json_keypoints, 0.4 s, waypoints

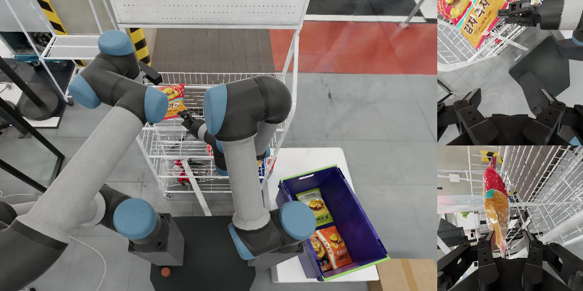R 452 149 95, 64 66 -40, -29 -27 -92, 46. L 321 251 303, -2 0 -100, -66 -75 1, 85. Camera -198 6 1024, 49 -1 -87, 1 -100 2
{"right": {"points": [374.7, 70.6, 142.6, 461.3, 158.3, 125.1, 442.1, 140.3, 64.4]}, "left": {"points": [323.0, 251.9, 423.3, 286.2, 212.0, 304.1, 355.4, 290.9, 302.6]}}

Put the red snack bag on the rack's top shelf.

{"right": {"points": [356.8, 51.6, 148.4, 443.5, 139.4, 131.7, 424.4, 121.4, 70.5]}, "left": {"points": [322.9, 251.9, 423.2, 286.2, 212.0, 304.0, 355.4, 290.9, 302.5]}}
